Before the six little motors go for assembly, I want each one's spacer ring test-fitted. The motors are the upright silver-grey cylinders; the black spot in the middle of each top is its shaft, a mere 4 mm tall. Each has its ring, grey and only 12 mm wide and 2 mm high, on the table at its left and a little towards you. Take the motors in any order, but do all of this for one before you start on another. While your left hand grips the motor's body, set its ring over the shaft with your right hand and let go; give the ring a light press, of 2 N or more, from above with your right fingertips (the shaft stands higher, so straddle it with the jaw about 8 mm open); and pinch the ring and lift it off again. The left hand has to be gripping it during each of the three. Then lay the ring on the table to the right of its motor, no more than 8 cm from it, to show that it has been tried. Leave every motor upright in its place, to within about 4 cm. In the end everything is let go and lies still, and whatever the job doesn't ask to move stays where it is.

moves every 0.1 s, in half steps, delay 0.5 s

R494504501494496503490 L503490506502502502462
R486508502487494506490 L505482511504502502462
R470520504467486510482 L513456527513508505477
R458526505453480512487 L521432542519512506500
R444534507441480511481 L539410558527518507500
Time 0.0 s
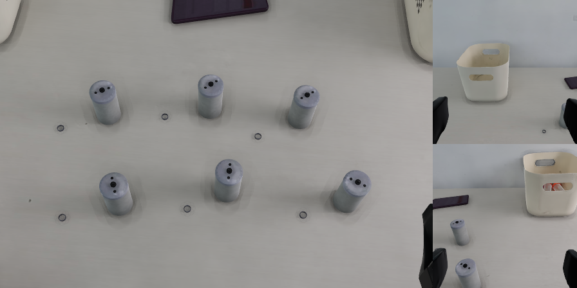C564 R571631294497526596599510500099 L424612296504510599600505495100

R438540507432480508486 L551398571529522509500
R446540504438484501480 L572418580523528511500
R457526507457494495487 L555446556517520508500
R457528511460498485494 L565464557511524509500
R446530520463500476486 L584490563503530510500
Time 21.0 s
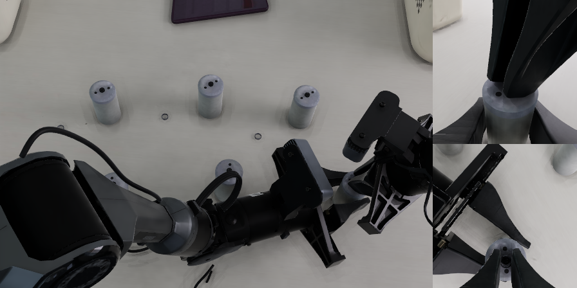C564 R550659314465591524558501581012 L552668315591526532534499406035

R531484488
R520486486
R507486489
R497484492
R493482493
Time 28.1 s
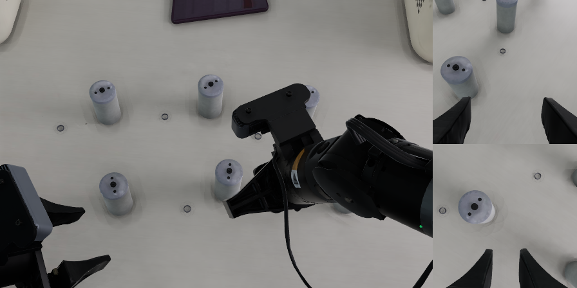C564 R519652311484592535592501540024 L469654295569562537550497413061

R486582514504512500500
R492590515504506502500
R493570513504502504500
R493550511
R493520511
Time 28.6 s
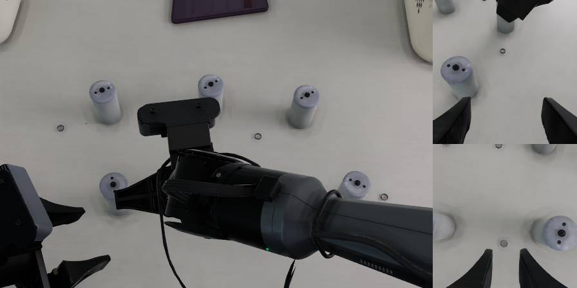C564 R497656311494591541599501513024 L469654295569562537550497413061

R495502511
R497494510
R499494508
R499494508
R499494508
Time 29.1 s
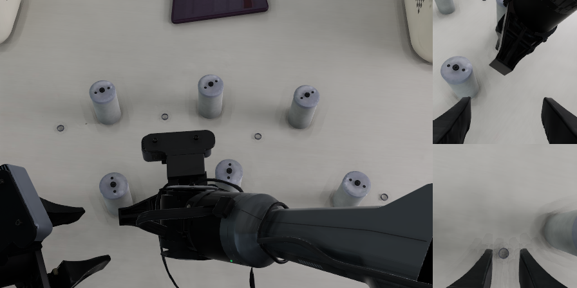C564 R496672311497591541600500508024 L469654295569562537550497413061

R499494508
R499494506
R498496504
R498496502
R498496502
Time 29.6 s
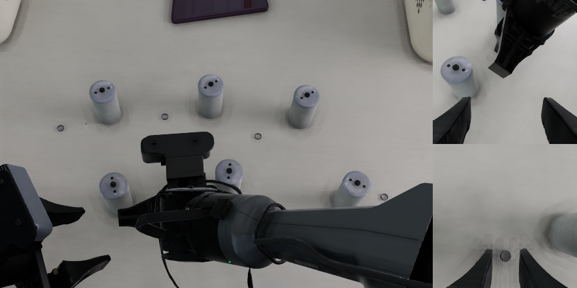C564 R496673312496591542600500508024 L469654295569562537550497413061

R498496502
R498496502
R498496502
R498496502
R498496502
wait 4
R502504500
R502508500
R502514500
R502520500
R504526498
R505530495
R509528493
R509526491
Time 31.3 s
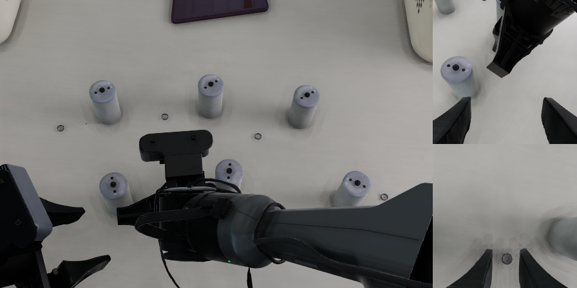C564 R495672312496590543600501509024 L469654295569562537550497413061

R509522491
R509520491
R509518491
R509518491497498494500
R509518491497498494500
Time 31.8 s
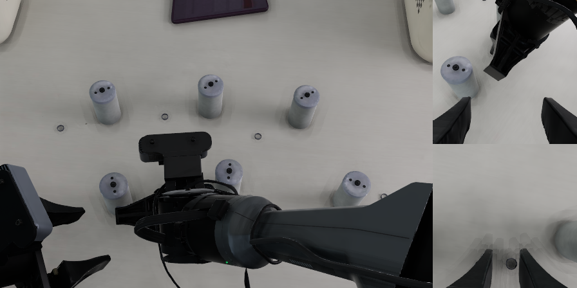C564 R495674313494590544600502508024 L469654295569562537550497413061

R507518491
R507514493500498496486
R506508497500498498486
R504506498500500498493
R506506497
